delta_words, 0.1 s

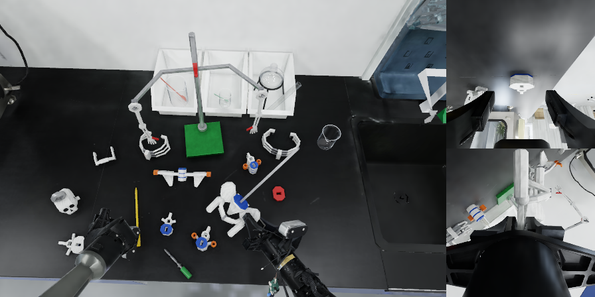R 73 729 189, -53 24 81, -72 -64 -27, 8. L -351 784 139, -63 78 7, -10 0 -99, 66. Camera 839, 0 88 47, 100 0 0

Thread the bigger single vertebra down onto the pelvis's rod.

R left 7 near 5 tipaway 2 ccw 2 close 8 L right 0 open 1
